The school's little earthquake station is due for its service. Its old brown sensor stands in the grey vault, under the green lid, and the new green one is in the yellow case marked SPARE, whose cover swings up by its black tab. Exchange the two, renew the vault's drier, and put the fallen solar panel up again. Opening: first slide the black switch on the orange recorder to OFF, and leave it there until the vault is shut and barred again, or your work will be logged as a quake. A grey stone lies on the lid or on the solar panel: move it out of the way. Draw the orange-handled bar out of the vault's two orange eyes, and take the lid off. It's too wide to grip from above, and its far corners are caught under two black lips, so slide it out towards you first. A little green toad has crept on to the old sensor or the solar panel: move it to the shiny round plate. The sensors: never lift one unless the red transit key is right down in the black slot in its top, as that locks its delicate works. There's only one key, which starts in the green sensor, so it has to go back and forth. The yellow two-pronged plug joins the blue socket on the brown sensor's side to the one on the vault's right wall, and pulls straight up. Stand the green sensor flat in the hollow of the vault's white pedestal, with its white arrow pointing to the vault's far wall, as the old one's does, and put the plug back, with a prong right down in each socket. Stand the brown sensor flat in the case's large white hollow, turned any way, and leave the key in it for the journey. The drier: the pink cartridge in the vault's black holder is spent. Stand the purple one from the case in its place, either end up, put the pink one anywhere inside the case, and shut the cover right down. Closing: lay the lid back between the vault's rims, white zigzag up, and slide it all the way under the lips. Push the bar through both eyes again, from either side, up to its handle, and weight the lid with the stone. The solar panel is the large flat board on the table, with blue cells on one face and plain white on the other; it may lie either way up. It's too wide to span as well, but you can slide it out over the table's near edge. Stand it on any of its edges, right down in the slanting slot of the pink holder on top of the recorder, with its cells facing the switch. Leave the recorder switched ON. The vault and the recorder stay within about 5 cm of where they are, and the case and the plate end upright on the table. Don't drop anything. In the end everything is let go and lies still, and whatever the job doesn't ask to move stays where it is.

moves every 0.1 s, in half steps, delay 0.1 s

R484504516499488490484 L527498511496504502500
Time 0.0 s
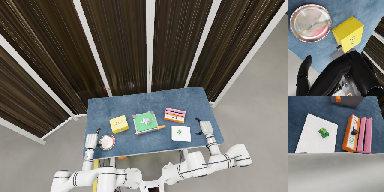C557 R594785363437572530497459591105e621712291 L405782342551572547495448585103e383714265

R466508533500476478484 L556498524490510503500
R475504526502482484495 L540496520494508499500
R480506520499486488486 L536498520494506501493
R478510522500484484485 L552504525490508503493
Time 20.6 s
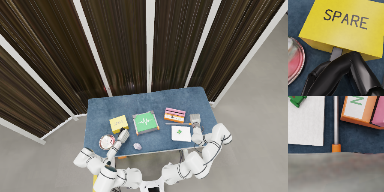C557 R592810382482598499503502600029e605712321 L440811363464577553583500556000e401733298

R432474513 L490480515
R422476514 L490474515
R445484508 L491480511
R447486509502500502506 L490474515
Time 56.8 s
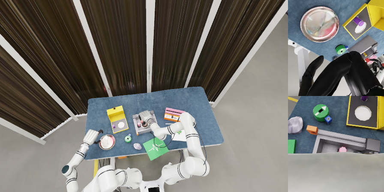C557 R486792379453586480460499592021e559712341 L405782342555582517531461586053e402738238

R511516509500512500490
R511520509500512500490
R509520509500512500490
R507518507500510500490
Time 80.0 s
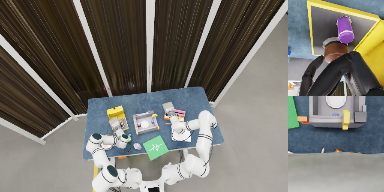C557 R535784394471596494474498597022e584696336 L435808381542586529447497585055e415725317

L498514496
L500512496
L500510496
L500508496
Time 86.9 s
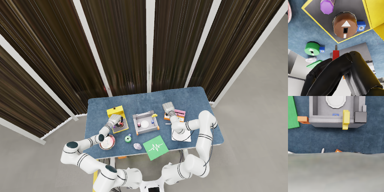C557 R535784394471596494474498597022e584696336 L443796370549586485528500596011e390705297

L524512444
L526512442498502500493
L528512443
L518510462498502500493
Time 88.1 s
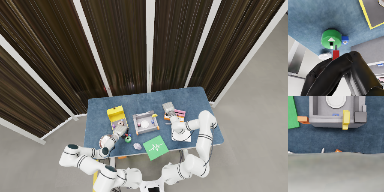C557 R535784394471596494474498597022e584696336 L453801351549586483532501595011e390708295

L508508483
L508506485
L505504490
L500504496
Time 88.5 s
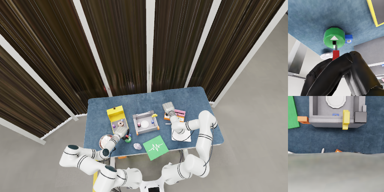C557 R535784394471596494474498597022e584696336 L454801349549586482533501594011e390709295

L498504496
L498504496
L500502496
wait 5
L500506496502502502493
L501512492
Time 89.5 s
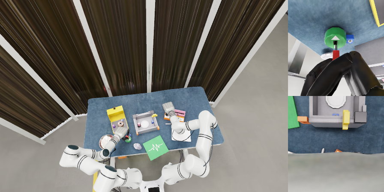C557 R535784394471596494474498597022e584696336 L454802348548586482533501594011e390710295

L501512494
L498510500
L498510502
L500510502
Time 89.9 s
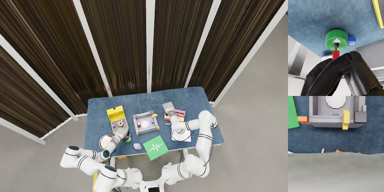C557 R535784394471596494474498597022e584696336 L454804347548586482534501594011e390713295

L502512500
L502514500
L500512500
L500512500
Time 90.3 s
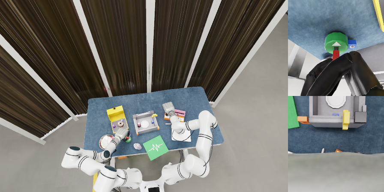C557 R535784394471596494474498597022e584696336 L454807348548586482534501594011e390715294

L500514500
L500514498
L500506500
hold
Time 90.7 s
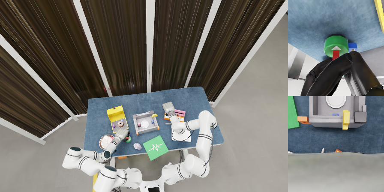C557 R535784394471596494474498597022e585695335 L454809347548586482534501594012e391716294

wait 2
R494474495500490500510 L500500500500502500520
R489448493500480500510 L500500500500502500520
R475438489500476500513 L498486500500502500511
R462444482500474500511 L496470502500500500505
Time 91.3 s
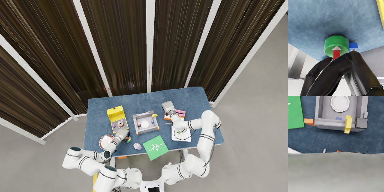C557 R533776393472596490464499593032e587689333 L454808347547586481535501594021e390715294

R456452477498476502507 L498468502
R450464475500476500511 L476472498
R443474470500474500511 L455476491
R437480465498472502507 L443478488
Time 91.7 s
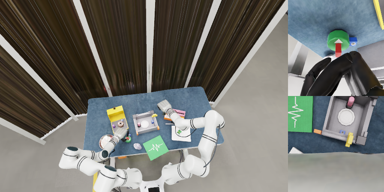C557 R522769387474595484448500585043e587682330 L450802346548586481534501594021e388709291

R439486468498474502511 L439482486
R439492466500474500510 L431486483
R437496463498474500506 L427488482
R434502461498474502511 L427490482
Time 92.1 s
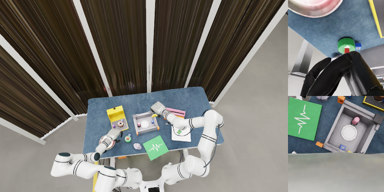C557 R510767380477595478433501574050e584680331 L437799343549585481534501594021e384701282

R433504465498474502511 L425492482
R435508463498474500507 L426494480
R435510465498472500507 L426494478502504504500
R435514463498472502507 L428494478
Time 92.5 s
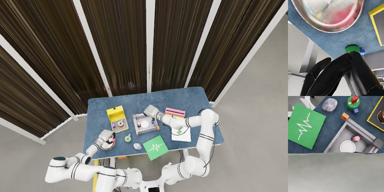C557 R497768373482595474420501560059e580683333 L423797340550585482534501594021e383696277

R437516463498474502505 L428494478
R437520463498474502500 L430494479
R435522465498474500500 L428496478
R437524465498474500500 L430496479
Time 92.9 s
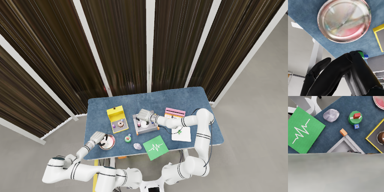C557 R485772366486594470411501545061e575688337 L408795336549585482534501594021e384693276

R437526463498472502500 L461498488
R439530464496474502500 L490500495
R443532466496476500500
R443536466498474500500
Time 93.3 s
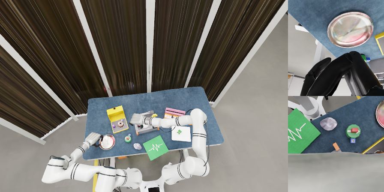C557 R473777360492594466404502527061e569696340 L403795334548586482535501594021e384693276

R443540466498472502500
R447540466496474502500
R451546471496476502500
R455552473498476502500
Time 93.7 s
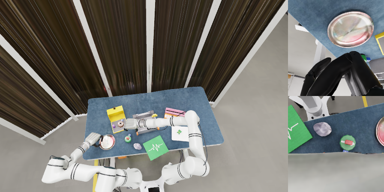C557 R462785354498594465400501508061e563709341 L403795334548586481535501594022e384693276

R460552474496478502500
R474532481494486501500
R483528488496488500500
R489532493498488500500
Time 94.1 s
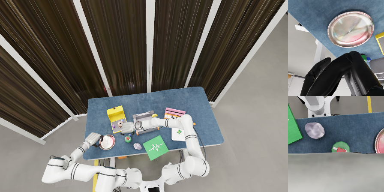C557 R456794351503593464400501494061e558722340 L403795334548586481535501594022e384693276

R489532489496490500500
R491526491498492502500
R492522495498492502500
R495518493498494500500
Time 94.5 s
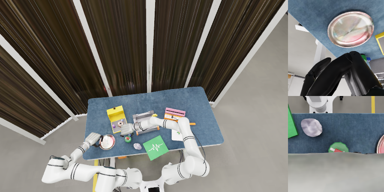C557 R455799350505593463401500488061e555727338 L403795334548586481535501594022e384693276

R494514495498496500500
R495514493498494500500
R494514495498494500500
R495512493
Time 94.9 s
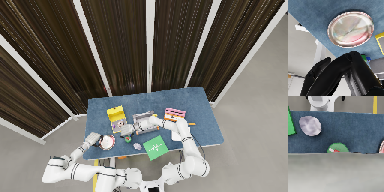C557 R454802349507593463401501484061e552730336 L403795334548586481535501594022e384693276

R494506495
R496502496
hold
hold
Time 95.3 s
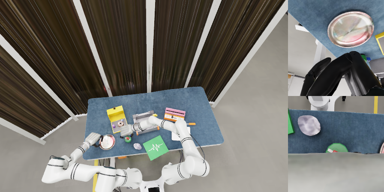C557 R454803349507593463401501484061e551732336 L403795334548586481535501594022e384693276

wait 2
R498518498
R498530498
R500528496
R500522498
R500522500
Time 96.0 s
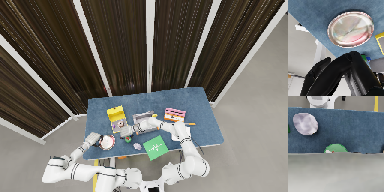C557 R454808349507593463401501484061e549735334 L403795334548586481535501594022e384693276

R500520498
R500516498
R500514498
R500514500
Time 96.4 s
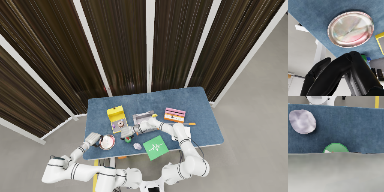C557 R454811349507593463401501484061e547737332 L403795334548586481535501594022e384693276

R500514498
R500510498
R500504498500500500475
R500500500500500500475
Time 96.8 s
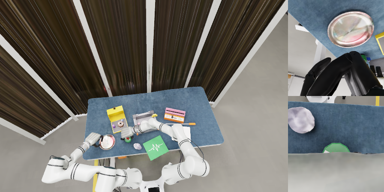C557 R454813349507593463401501484054e546738331 L403795334548586481535501594022e384693276

R500500500500500500490
R500500500500500500491
R500500500500500500491
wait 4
R500482500
R500462500500504500490
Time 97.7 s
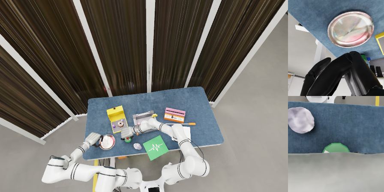C557 R453812348507592462401501484054e548736333 L403795334548586481535501594022e384693276

R505434509502514500490
R510416515504522500490
R521402526506526501490
R531396533506530499490
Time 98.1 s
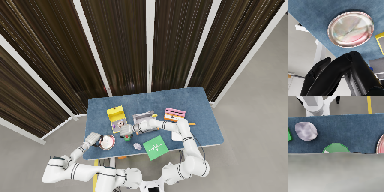C557 R456793350499591459400500503054e557720339 L403795334548586481535501594022e384693276

R545400547506532499490
R557410556508530499490
R558438560506526499490
R555460556504522498490
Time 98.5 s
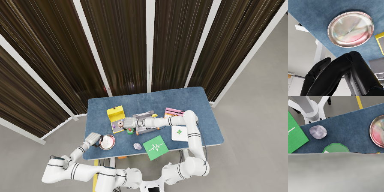C557 R466778360491592462403500523054e564700341 L403795334548586481535501594022e384693276

R553472552502522498490
R534482536502514498490
R536498536502514500490
R546510541500518500490
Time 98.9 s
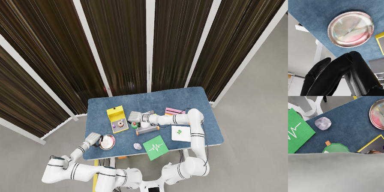C557 R472776366488592464405500532054e568695340 L403795334548586481535501594022e384693276

R557512554500524500490
R536506536502516500490
R531522529502514500490
R535540532500518500490
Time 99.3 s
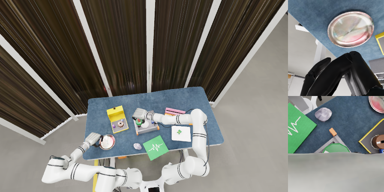C557 R480778374483593466410500544054e572696340 L403795334548586481535501594022e384693276

R542552539498522498490
R528534525500514498490
R518540518500514500490
R518556518500518500490
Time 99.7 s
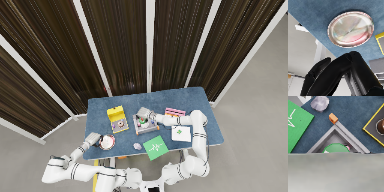C557 R487788380479593469417500556054e573703340 L403795334548586481535501594022e384693276

R522566516500520500490
R515546510500514500490
R508540505500512500490
R503538506500512500490
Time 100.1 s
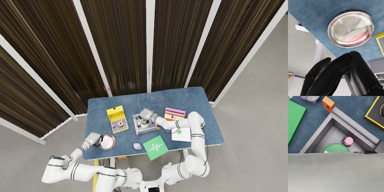C557 R489798382476593471424500565054e571710340 L403795334548586481535501594022e384693276

R504538502498510500490
R504530502500508500490
R504524502500508500490
R504520500500506498490
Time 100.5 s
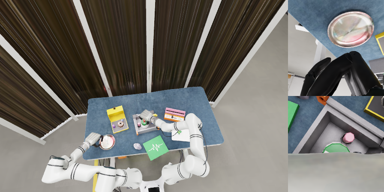C557 R490803383474592472427501568054e569715340 L403795334548586481535501594022e384693276

R504516502500504498490
R502514502500504500490
R502514502500506500490
R502516502
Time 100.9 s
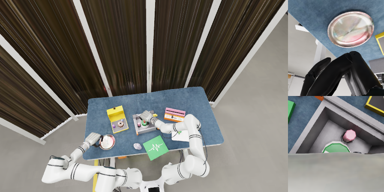C557 R490806383474592472430501571054e568717340 L403795334548586481535501594022e384693276

R502510502
R502504502
hold
hold
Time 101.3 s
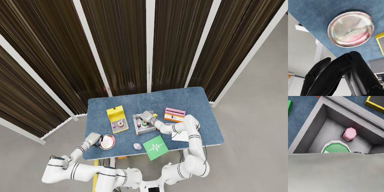C557 R490807383473593473430501572054e567719340 L403795334548586481535501594022e384693276

hold
R502506498502504500490
R502512498
R500514496
R502512500
R502510500
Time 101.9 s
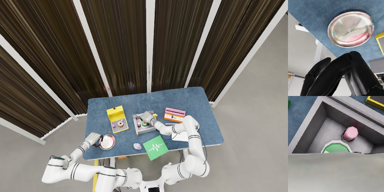C557 R490809383473593474431500573054e567721339 L403795334548586481535501594022e384693276

R500510500
R500510500
R500508500
R500506500
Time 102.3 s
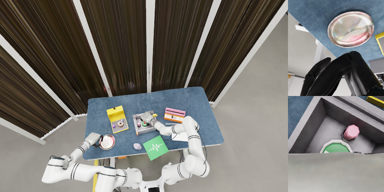C557 R490811383473593474431500573054e566722339 L403795334548586481535501594022e384693276

hold
hold
hold
R500500500500502498519 L519486510508504501500
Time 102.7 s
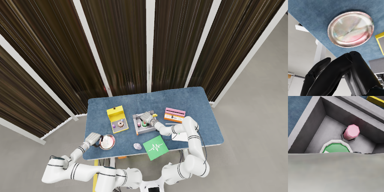C557 R490811383473593474431500573054e566722339 L404795334547586482536500593022e384692276

R500500500500502498519 L536470520516508502500
R500488498500500500508 L551472529518510502500
R500474498 L557484534518510502500
R502468504 L559490532516510502500
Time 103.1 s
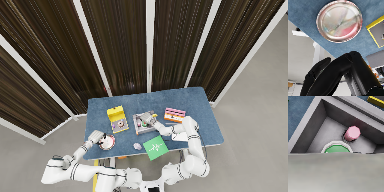C557 R490810382473593473431501573060e566720340 L412790339544589489542491590022e384693275

R503460506 L561494532516510502505
R504452504 L565498535516512504505
R505448507 L567498533514512503500
R524448504 L567498535512512503500
